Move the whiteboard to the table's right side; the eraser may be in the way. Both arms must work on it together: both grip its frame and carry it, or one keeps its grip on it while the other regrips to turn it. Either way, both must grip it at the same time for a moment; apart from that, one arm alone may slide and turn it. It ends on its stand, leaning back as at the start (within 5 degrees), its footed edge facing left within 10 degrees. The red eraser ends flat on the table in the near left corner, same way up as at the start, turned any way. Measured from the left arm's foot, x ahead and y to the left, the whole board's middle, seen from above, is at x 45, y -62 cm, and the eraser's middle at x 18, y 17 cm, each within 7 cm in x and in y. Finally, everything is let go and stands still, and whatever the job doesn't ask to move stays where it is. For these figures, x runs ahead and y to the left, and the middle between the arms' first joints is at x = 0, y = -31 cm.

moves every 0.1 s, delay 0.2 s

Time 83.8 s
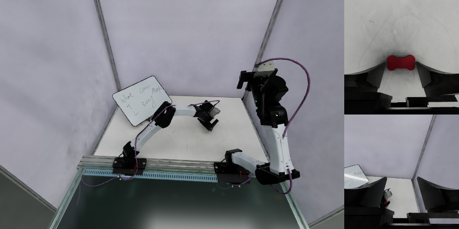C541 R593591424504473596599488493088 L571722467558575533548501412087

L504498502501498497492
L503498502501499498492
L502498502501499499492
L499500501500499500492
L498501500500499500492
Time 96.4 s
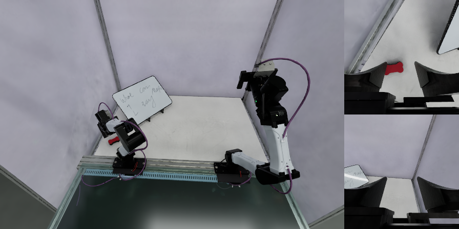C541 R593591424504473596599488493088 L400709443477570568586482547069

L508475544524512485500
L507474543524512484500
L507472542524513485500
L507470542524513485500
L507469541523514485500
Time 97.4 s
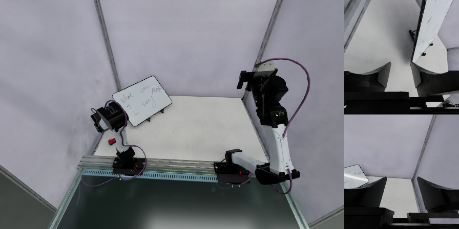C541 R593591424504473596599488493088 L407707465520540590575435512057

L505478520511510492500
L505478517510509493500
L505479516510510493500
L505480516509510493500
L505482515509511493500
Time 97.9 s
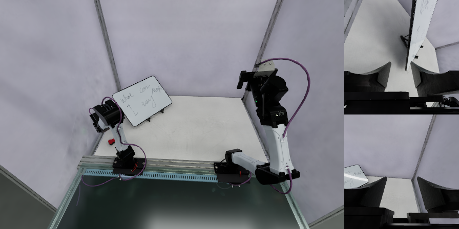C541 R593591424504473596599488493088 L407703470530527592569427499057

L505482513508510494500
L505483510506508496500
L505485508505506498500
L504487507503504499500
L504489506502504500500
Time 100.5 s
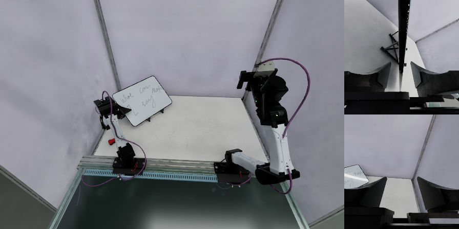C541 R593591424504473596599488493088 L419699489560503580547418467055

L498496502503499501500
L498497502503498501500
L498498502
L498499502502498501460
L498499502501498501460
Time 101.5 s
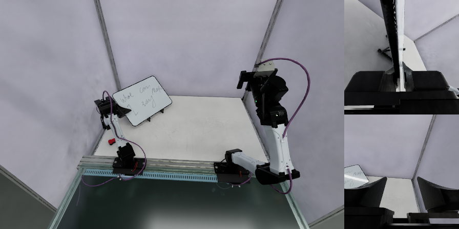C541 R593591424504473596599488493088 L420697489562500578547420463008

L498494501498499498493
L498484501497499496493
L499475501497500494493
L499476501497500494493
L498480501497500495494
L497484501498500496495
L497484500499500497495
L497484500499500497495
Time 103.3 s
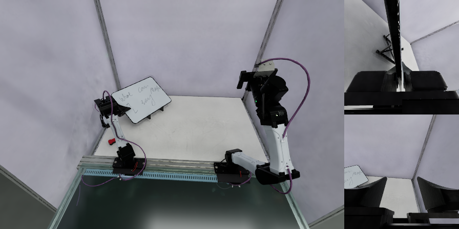C541 R593591424504473596599488493088 L420693490561501579539413470006

L500495501504500503495
L499497501
L499499502
L499499502
hold
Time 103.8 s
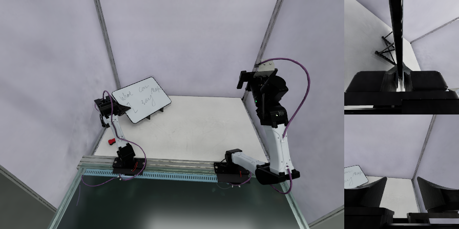C541 R593591424504473596599488493088 L420691489563499578541415466006

R500500501500500500483 L503499499501501501494
R500501501500500500483 L507499497
R499502502499500500487 L516499491501504501494
R499502503 L525499486500506501494
R497506507497499501500 L535499480500508501494
R495509511496498501500 L541500477499509501494
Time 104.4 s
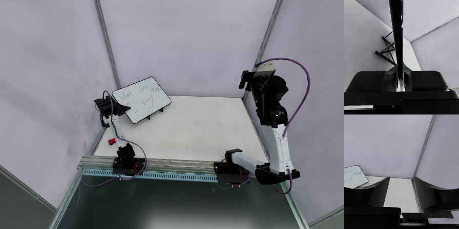C541 R593591424504473596599488493071 L421691489563499578542416465006

R492519522491496503500 L542502479499510500494
R488528534487494504500 L539503481499510500494
R485537544483491505500 L533505483498509500494
R480534538484488505500 L523505487498506499494
R480536537484486506500 L523504487498505499494
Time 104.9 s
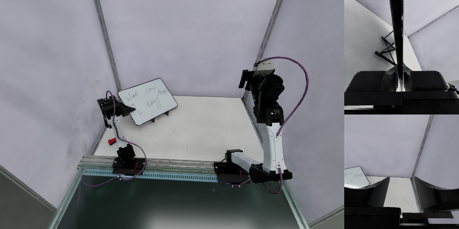C541 R594593428507477597599489490071 L432689482570499571539417461006

R485534533485487507500 L525505487498505499494
R488535533485488507500 L529506485497506499494
R489539537483487508500 L533506485497507499494
R488542540482485509500 L533505485497508499494
R490540536483485509500 L531507485497507499494
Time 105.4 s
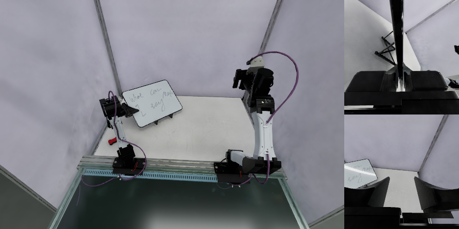C541 R590603441497495600600494503071 L439689479575500566537418457006

R493540534484485509500 L531508485496508498494
R492539531484484510500 L532509485496508498494
R492535527486485509500 L530508486496508499494
R493535527486484510500 L531507486496508499494
R494535527486484510500 L532506486496508499494
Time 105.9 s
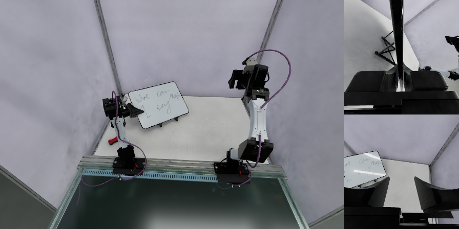C541 R590617456483514598599505516071 L449689475581500559533418454006

R495531523488485510500 L530507487496508498494
R496530523488485510500 L531510487494508498494
R496526521490484510500 L531511488494508498494
R496522519492484509500 L528511489494507498494
R498522521492484509500 L528511490494508498494
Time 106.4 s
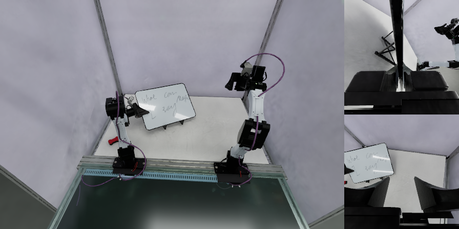C541 R591633468467530589594522528071 L460688472587499549529419448006

R497522521493483508500 L528511492494507498494
R498520520494484508500 L527511494494507498494
R498523520494484509500 L527512495493507498494
R498525520494484510500 L525513498493507499494
R498525521494484510500 L524513501493507499494
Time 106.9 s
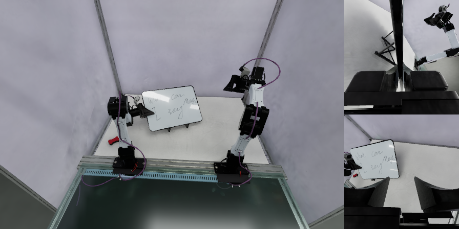C541 R593646479450537578585537536071 L469688469592499539523420445006

R498526521494484511500 L523512503493507499494
R497527519495485511500 L523513504493507499494
R497527518495485512500 L524515502492507499494
R496516511497488510500 L519515502491505499494
R496515512498488510500 L518514502491505499494
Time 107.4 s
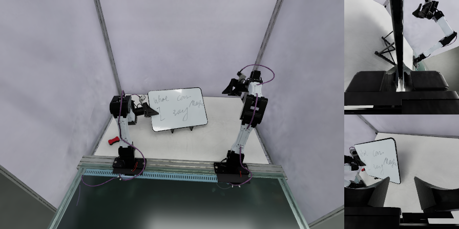C541 R594661489435539566574552542071 L477688469596499529517421442006

R496517511498489511500 L518514503491506499494
R496520514497489512500 L520513504492507499494
R496519511497490511500 L518514502491506500494
R495517508497491511500 L517514500491506500494
R494509505499492510500 L514513500491505500494
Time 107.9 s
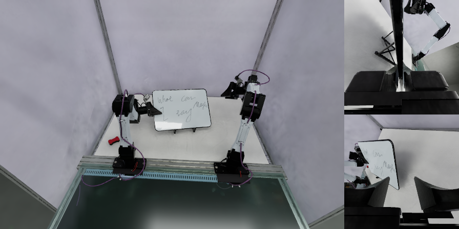C541 R595673497426536556564562545071 L483688470597498522512421441006

R494504505500493510500 L513513501492504500494
R494503504500493509500 L512515502492503500494
R494502502500494509500 L511515501491503500494
R495500501500495508500 L510515501491503500494
R495498499500495508500 L510514501491503500494
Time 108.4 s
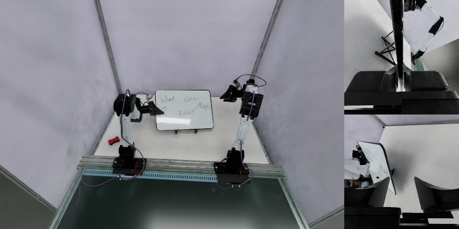C541 R596681502420533551557568546071 L487688470599498517509421440006

R495496500501495507500 L509514501491502500494
R495497501501495507500 L509514501491502500494
R494499500500496507500 L509514501491502500494
R494497498500496507500 L509514501491502500494
R494494497500496506500 L508514500491501500494
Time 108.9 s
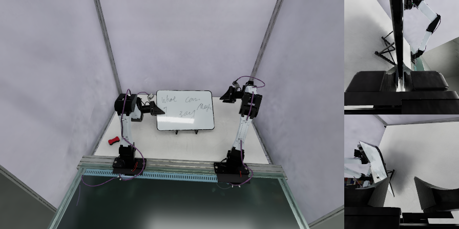C541 R596685503418531548554571546071 L488688470599498514507421439006

R494491497501497506500 L507514500491501500494
R494489497501497505500 L506514500491500500494
R494490496501497505500 L506514500491500500494
R494490496501497505500 L506514500491500500494
R495491496501497505500 L505512500492500500494
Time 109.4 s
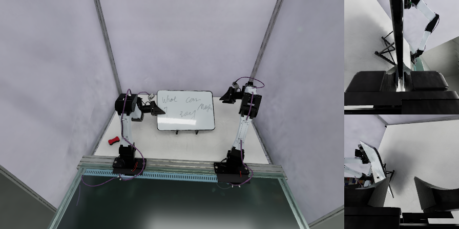C541 R596686504417530547552572546071 L489688470599498513507420440006

R496494498501498503500 L503508501495500500494
R498497498 L501503502497499500494
L500503501
L500503501
L500503501
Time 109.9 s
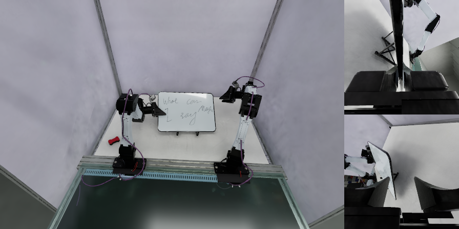C541 R594683503415526546548573548071 L490691470599499512506417444006

R500502501 L500502501
L500502500
L500503500
L500502500
L500502500
L500502499
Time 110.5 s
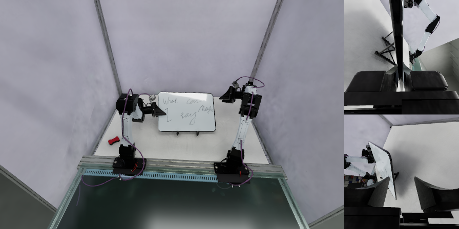C541 R594683503415526545548574548071 L490691471599499513506417445006

L500502499
R492502501499499500500 L500502499
R484503501498497501500 L500502499
R472504501497495501500
R464505499496495502500
R461505499496495502500
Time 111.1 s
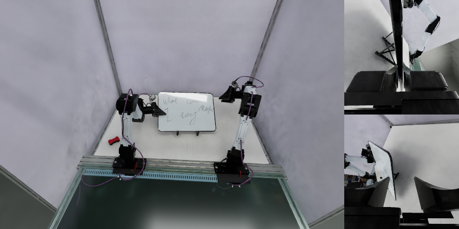C541 R592683503414525544547573550071 L490691471599499513506417445006

R461505497496497502500
R464497497498498501500
R469490497500499500500
R476483499
R482482500503500498500
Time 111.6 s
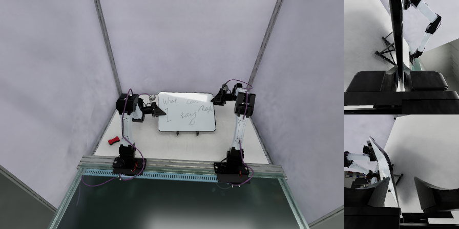C541 R577690502410525535540578547071 L490691471599499513506417445006

R486484500503501498500
R488488499502501498500
R489490498
R490489497501501497500
R493488498502502497500
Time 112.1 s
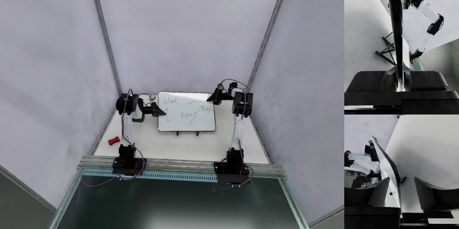C541 R569688502408523532537579549071 L490691471599499513506417445006

R494487498502502497500
R494487497502502498500
R494487497501502498500
R495488497501502498486
R497489498501502497486
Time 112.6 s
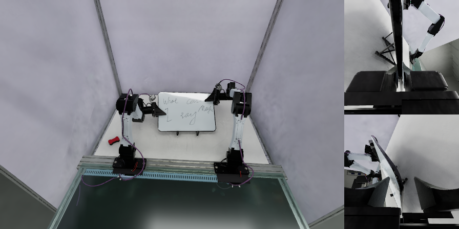C541 R566688502408523532537579549071 L490691471599499513506417445006

R500489498502502497490
R502491499502502497500
R502492499502502497500
R502492499502502497500
R502492499502502497500
R501493498501502498460
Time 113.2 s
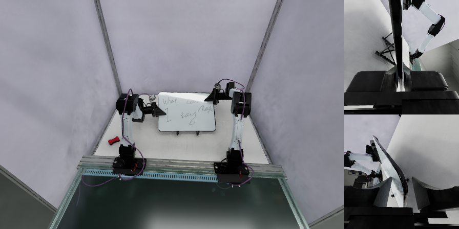C541 R564687502408523531537579549058 L490691471599499514507416446006

R501496498501501499460
R500501499499500500460
R500508504500501497469 L501497498
R500506505501501497469 L501495499
R500505505501501497469 L501495499
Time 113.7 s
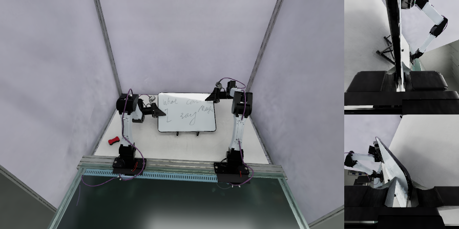C541 R565684500408523532537579549032 L490693471599500514507416446006

R500505505501501497490 L501495499
R500505505501501497490 L501495499
R500505505501501497490 L501495499
R500505505 L501495500
R500505505 L501495500
R500505505502501498490 L501495500
R500505504502501498490 L501496500
R501504504502501498490 L501496500
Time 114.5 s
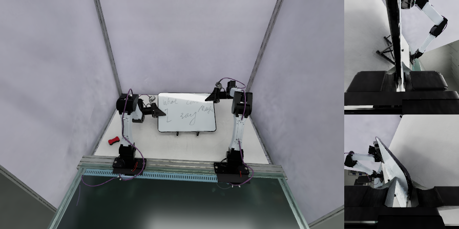C541 R565684500408523532537579549032 L490693471599500514507415447006

R501504504502501498490 L501496500
R500504504502501498490 L501496500
R501504504 L501496500
R501504504 L500496500
R501504504 L500496500
R501504504 L500496500
R501504504 L500496500
R501504504 L500496500
R502502503 L501495502502501501495
R504500502502502499490 L502493503
R508497499502504499490 L503492507502501504495
R511494496502505500490 L505491511502502506495
R515490492502507500490 L507491514503503507495
R518484488504507500490 L509494517504503508495
R521477483506509500490 L512497521506503509495
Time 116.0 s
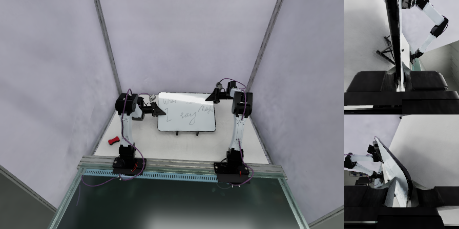C541 R566685500408522533537580547033 L490692472599503513509415448006

R522471479506509500490 L513500525507503509495
R524465472507510501490 L516507532508504510495
R524461468507511503490 L519514539508503511495
R522467464506510506490 L521524543507502513495
R518474462504508509490 L521535544505500515495
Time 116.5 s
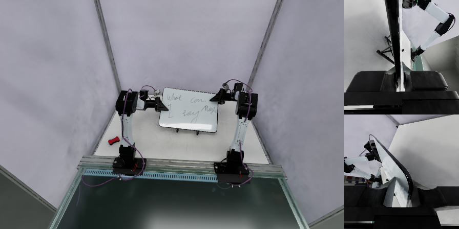C541 R575681496414520546543577547036 L496686478600508502507420441006

R510483464502504512490 L518541542503497517494
R504486464500501516490 L515543539500495519494
R499486464499497517490 L511544534499495520493
R495483463499495518490 L510545530498495520492
R492480462499492518490 L509549525497495520491
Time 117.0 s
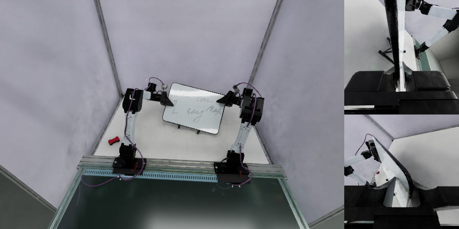C541 R586680490424513564552572546036 L505685489599510490501428431009

R489481460499490517490 L508554523498496520491
R487483461499487515468 L506556520498495519490
R485486463498485513469 L504558518498495519490
R482489466495483511471 L501557512497494519540
R481492468493483509473 L500556510497493519540
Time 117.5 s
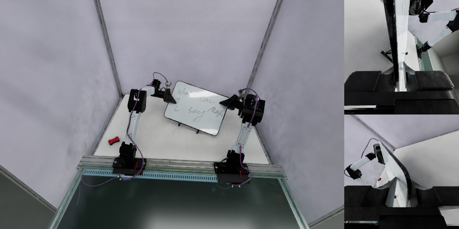C541 R590679487431500572549574546029 L510685495598514486500429429013

R481493470492483507476 L498553506497494517540
R488498473494486504485 L496533497494499507524
R493500475494488502489 L496519493494502501519
R496502476495489502491 L495515493494502499511
R496502477496490500492 L494514495495502499500
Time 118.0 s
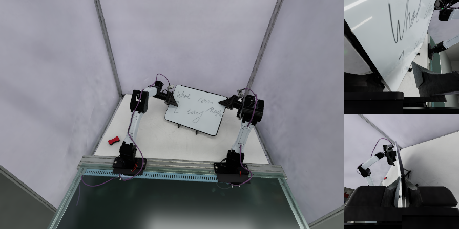C541 R586676485427496568540578548010 L512697500595532494519432429068

R495502478497490500493 L494512496496502499500
R496500481499490499494 L495509497497501498500
R497502485499491499495 L496507498497500499500
R497505488499492499500 L497505499
R496505489499492498500 L497506500
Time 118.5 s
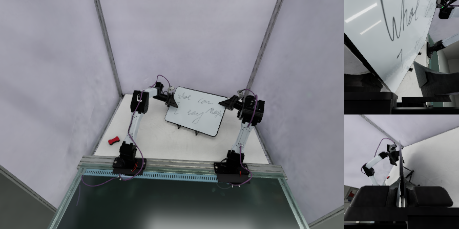C541 R586675482425496566537581546006 L512699498595531491516430430074

R495505491499493499500 L497506500
R494505492500493499496 L484507509500496504500
R494504494500494499496 L471507518503492508500
R494504495500495499497 L470505520504491509500
R497503496500498499497 L463503525506490511500
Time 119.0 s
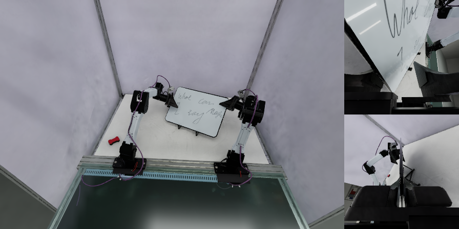C541 R587676480423497564536581547005 L511699498595530490515429431074

R500503497 L461501526508489514500
R501503496500501500497 L458498527510489515500
R508502493500506500497 L465487525515489511500
R515502490500511500497 L474474523521490506500
R522500486501517500497 L486458517527492501500
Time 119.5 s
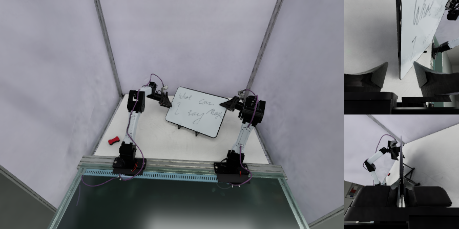C541 R587676479422497563536581547005 L498701505592538501528433431074

R529499487501522501497 L496442514532494498500
R534497489502526501497 L500431513536495495500
R537497492502529501497 L500429511537495493500
R538496495503532502496 L500433504535495492500
R540495498503535502496 L499435499534496491500
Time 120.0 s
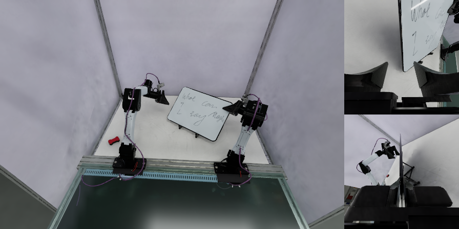C541 R591678469429498570540581543005 L493693505593535515532450420074

R541494501503537502496 L498434492534497490500
R543493504503539501496 L497432488534498490500
R541493510503535501496 L497441492528498492500
R543493511503537501496 L497444491527498492500
R545494511503539501496 L496450489524497493500
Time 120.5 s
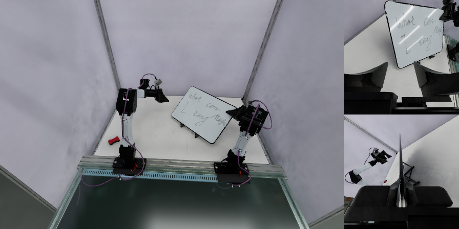C541 R595678461443497582547581536005 L493678499595519524529473408074

R544495511503537501496 L496462489518497494500
R547494509503540501496 L496463493516496495500
R549495509503542500496 L496464497515496496500
R550495505502545500497 L495472499511496497500
R551495504502547500497 L496476501509496498500
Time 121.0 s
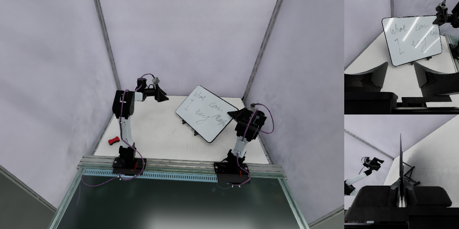C541 R597678458456497590552581528005 L493669494597508525525490404074

R552498504503546500497 L496479503507495499500
R551501505503544501497 L496482504505495499500
R549503505503541501497 L496483504505495499500
R546502505503536501497 L496483504505495499500
R544503503503535501497 L496484504504495499500
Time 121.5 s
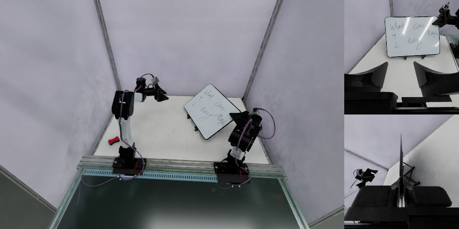C541 R600678456481496598557581515005 L493667493597505524524494403074

R543504501503535501497 L497489504503495499500
R543506498503537502497 L498495504501496500500
R543505499502534502497 L499502504
R542506499501530503497 L499505503
R541506500499526503497 L500505501
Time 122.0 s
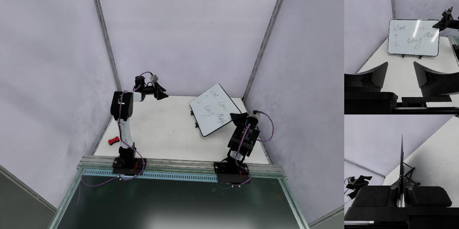C541 R602679455496492600560580509005 L492661493596503527527499404074

R538505500500524503497 L500504500
R535505500499522503497 L500504500
R534506500499521504497 L500504500
R532504499500521503497 L500504500
R530504499499519503497 L501503500
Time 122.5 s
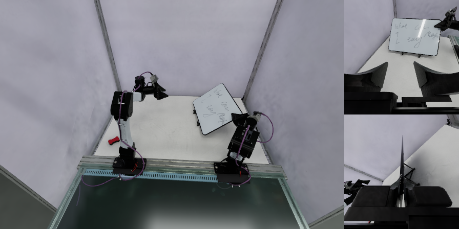C541 R604679455503491600561579506005 L492661493596503529529499404074

R528503499499517503497 L500502501
R524503500499515502497 L500502501
R521505500498513503496
R517504500499511502497
R514503500499508501497
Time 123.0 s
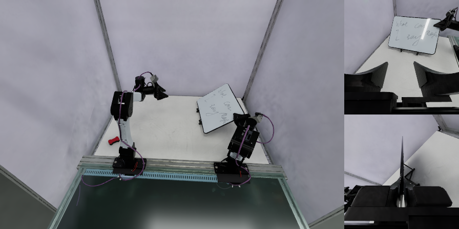C541 R608679456512491599560580500005 L492662493596504529529498404074

R510503500499506501497
R505502500499503501497
R502502500
R500502500
R499502500
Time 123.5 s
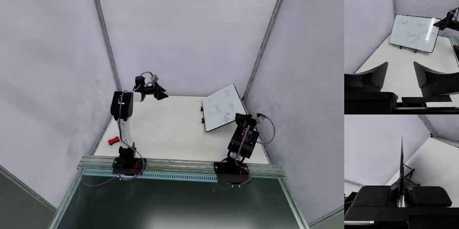C541 R612679456521491597559580495005 L492662493596504529529497404074

R498502500
R498502500
R498502500
R498502500
R498502500
R498501500
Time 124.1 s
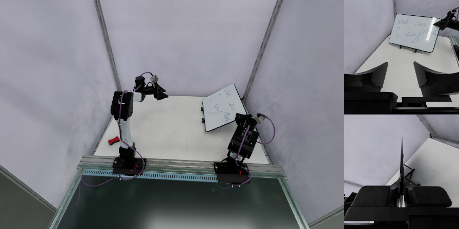C541 R612679455521491597559580495005 L492663494596504529529497404074

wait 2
R498501501500499500540
R498501501500499500540
R497500501500498501540
R492488502505496500538
R491487502505495500534
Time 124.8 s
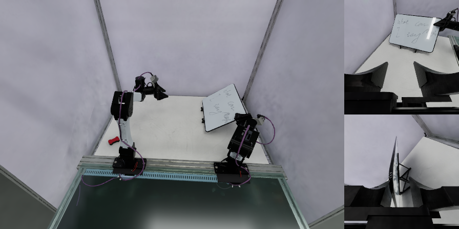C541 R614683455524496597558580488044 L492663494596504529529497404074

R492486502506495499523
R493485501506496499500
R494485501506497499500
R495486501506498499500
R497488501505498499500
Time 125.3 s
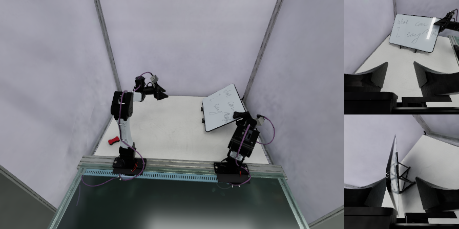C541 R613684455523497597558581488079 L492663494596504529529497404074

R502488496503499499500
R508488492
R518484484
R527482478
R529480477497499502500
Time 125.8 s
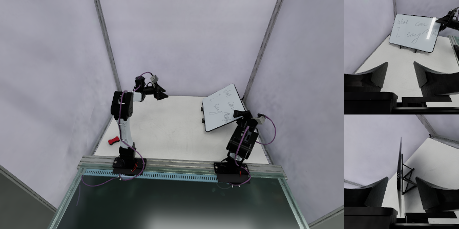C541 R614678454521491597560580495079 L492663494596504529529497404074

R527478477497496503500
R523479478496494504500
R522480477496494505500
R513486485497494504500
R504494494497494504500
